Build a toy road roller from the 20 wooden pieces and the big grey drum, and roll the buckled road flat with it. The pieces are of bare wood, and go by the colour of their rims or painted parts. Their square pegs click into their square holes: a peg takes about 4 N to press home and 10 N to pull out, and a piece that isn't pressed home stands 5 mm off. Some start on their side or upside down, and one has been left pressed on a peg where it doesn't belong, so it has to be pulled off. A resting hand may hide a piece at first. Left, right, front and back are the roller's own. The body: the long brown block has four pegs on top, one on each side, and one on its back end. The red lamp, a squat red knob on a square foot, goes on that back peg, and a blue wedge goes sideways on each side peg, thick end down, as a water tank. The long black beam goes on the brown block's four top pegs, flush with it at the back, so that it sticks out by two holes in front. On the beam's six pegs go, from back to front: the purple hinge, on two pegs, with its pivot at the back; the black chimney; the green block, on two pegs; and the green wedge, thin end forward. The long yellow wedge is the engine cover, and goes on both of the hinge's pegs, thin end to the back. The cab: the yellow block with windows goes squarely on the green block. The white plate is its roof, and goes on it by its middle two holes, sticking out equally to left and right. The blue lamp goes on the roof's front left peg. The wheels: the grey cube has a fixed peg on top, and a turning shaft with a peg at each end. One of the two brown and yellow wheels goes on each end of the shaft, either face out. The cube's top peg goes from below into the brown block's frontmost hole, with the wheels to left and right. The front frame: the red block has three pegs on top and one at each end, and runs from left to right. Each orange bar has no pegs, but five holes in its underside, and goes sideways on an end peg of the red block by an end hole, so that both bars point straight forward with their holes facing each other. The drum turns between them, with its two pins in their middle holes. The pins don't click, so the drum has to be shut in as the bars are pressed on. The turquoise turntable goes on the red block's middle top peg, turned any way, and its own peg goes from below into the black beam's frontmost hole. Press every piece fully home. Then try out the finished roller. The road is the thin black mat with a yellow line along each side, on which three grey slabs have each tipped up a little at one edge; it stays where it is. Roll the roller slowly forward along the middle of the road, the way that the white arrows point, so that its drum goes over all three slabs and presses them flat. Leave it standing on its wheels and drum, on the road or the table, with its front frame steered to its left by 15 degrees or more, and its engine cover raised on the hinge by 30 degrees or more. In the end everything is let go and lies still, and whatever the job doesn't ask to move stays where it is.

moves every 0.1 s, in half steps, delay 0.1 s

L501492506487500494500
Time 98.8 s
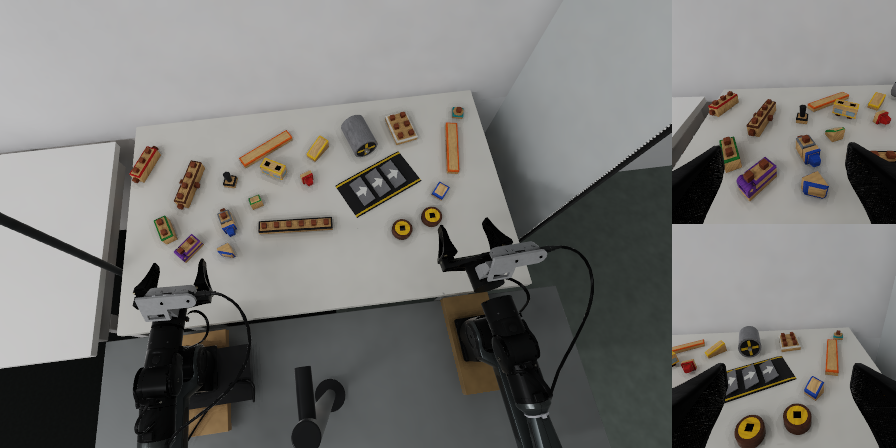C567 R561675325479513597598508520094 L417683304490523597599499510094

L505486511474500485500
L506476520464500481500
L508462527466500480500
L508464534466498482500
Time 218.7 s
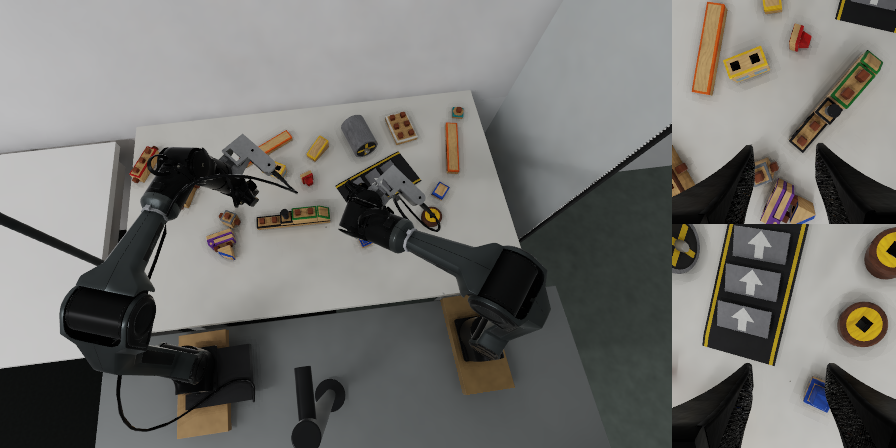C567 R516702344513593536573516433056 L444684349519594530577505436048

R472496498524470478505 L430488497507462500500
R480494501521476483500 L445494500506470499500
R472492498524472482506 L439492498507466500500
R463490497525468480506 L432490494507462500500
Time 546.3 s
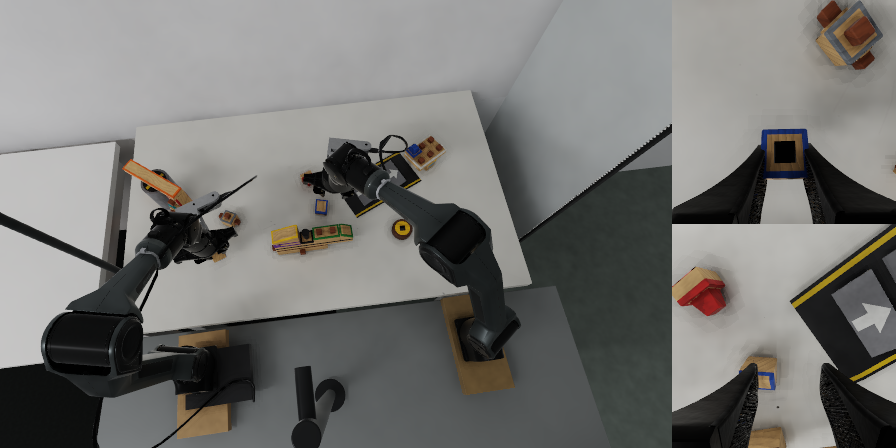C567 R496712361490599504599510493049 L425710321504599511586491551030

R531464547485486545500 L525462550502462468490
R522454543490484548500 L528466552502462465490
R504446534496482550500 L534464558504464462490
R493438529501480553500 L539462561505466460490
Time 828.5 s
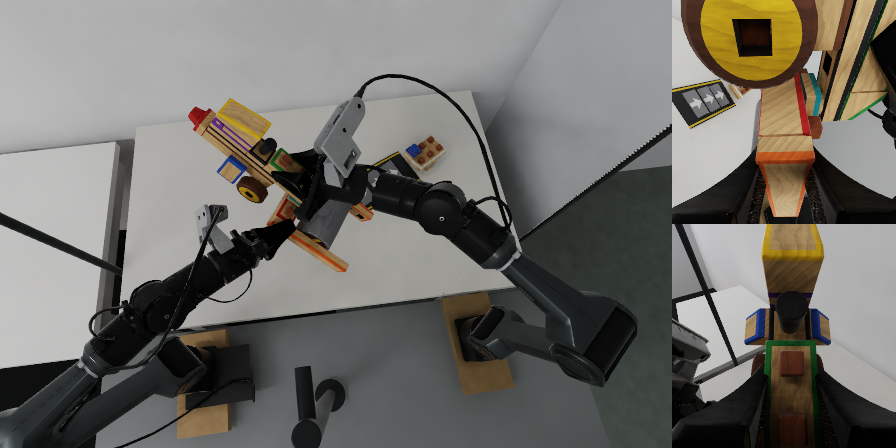C567 R476624327412530537542510590031 L477645311573525563549416477031

R479626510485498468490 L504496501
R479626510485498468490 L507498500
R478628512485498468490 L506500502
R478630515485496468490 L506502502
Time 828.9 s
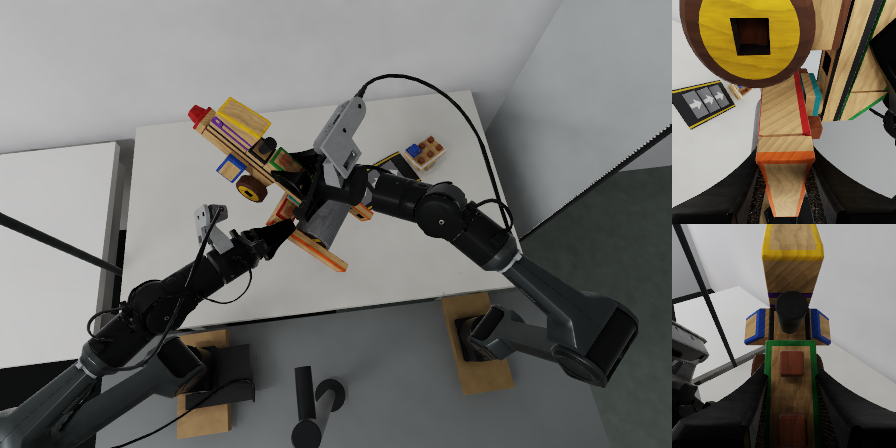C567 R477623327413530539543509590031 L477644311573525564549416477031

R478630515484496470490 L503504502
R478630515484496470490 L505502503
R478630512484496470490 L505504503
R478630515484496470490 L503502502
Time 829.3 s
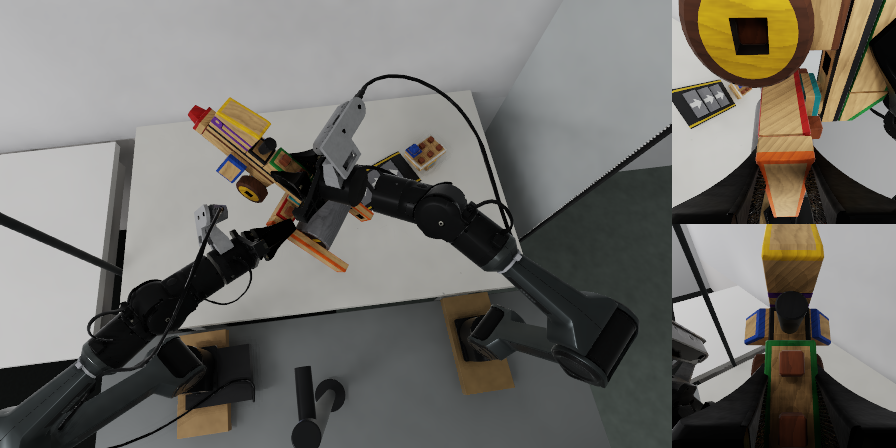C567 R477623327413530539543509590031 L477644311573526564549416478031

R478630515484496470490 L503502502
R478630515484496470490 L502502504
R478630515484496470490 L502502504
R478630515484496470490 L502502504
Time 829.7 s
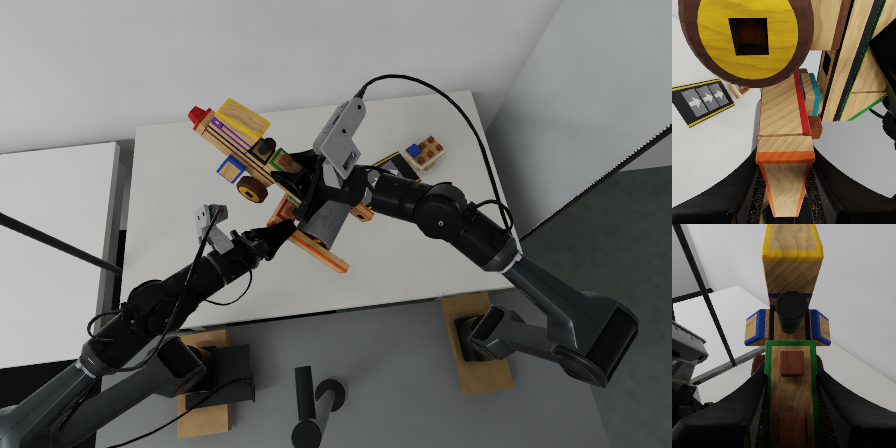C567 R476623327413530539543509590031 L478644311573525563548415478031

R478630515484496470490 L502500504
R478626512485496468490 L502504504499498502490
R478624512485496468490 L504506505
R478618512487498470490 L504508505498498503490
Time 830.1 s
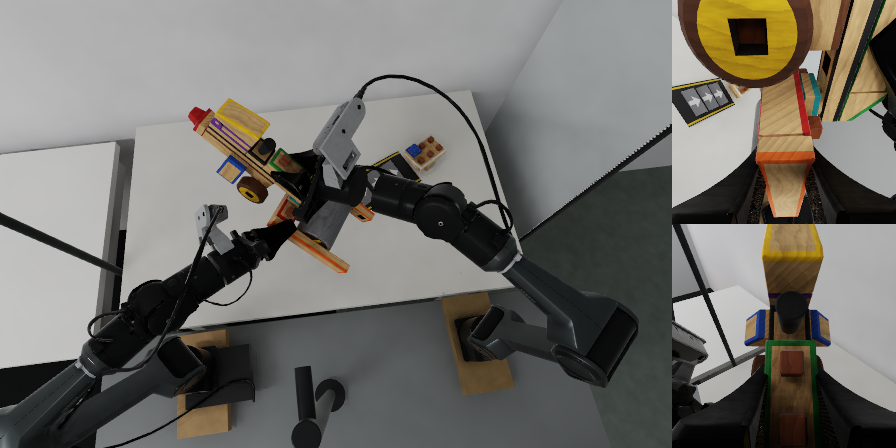C567 R476623327413530539543509590031 L478644310573526563548415479031

R478614512485498471490 L504508505
R478614512485498471490 L503508507
R478614512487496472490 L503508507
R478614512487496472490 L503508507
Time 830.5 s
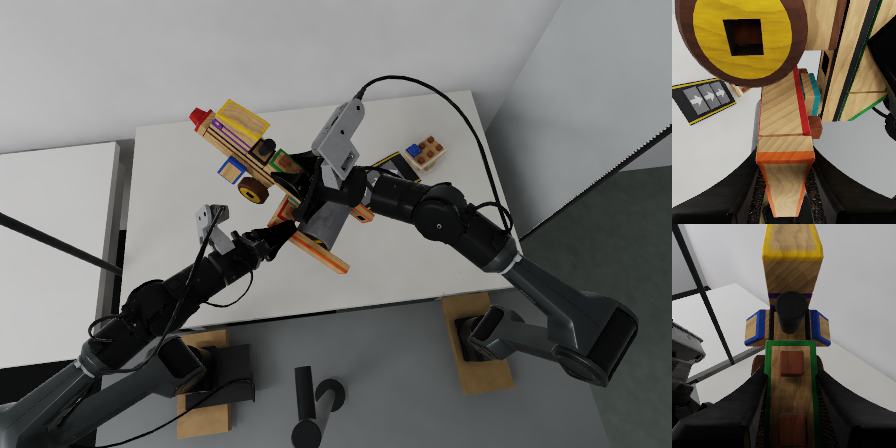C567 R476623327414531540544509589031 L478644310572527564549415480031

R478614512487496472490 L502508508
R478612512487496472490 L502508508
R478612512487496472490 L503508507
R478612512486496474490 L501506506
